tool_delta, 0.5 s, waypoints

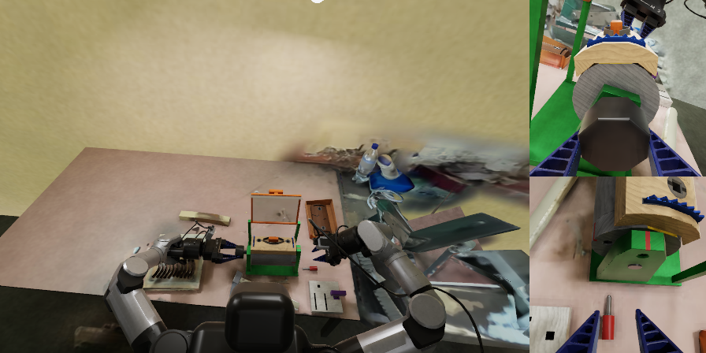R 229 936 470, -62 78 8, -4 -13 99, 32. L -87 971 498, 100 0 -2, -2 -33 -94, 54. Camera 1077, 2 71 70, 100 -3 0

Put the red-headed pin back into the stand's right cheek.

R447492523506495510504 L500501500499500482475
